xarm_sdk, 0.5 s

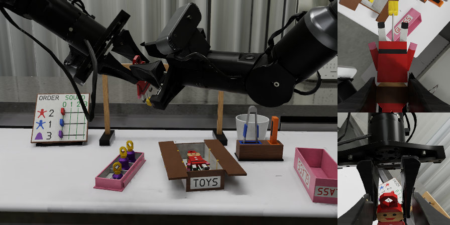R 250 -3 275, 51 86 4, 65 -41 64, 41. L 275 11 258, 13 -81 -58, 63 -38 67, 30. Camera -271 -71 323, 97 5 -25, 5 -100 0
right.set_servo_cartesian([249.8, -3.3, 275.1, 86.5, -49.8, 152.3])
right.set_gripper_position(346)
left.set_servo_cartesian([275.0, 11.1, 258.0, 130.5, 27.4, 30.4])
left.set_gripper_position(256)

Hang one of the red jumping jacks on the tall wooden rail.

right.set_servo_cartesian([253.6, 5.7, 276.6, 86.9, -48.5, 151.9])
right.set_gripper_position(339)
left.set_servo_cartesian([273.8, 10.6, 258.2, 130.6, 27.6, 30.3])
left.set_gripper_position(167)
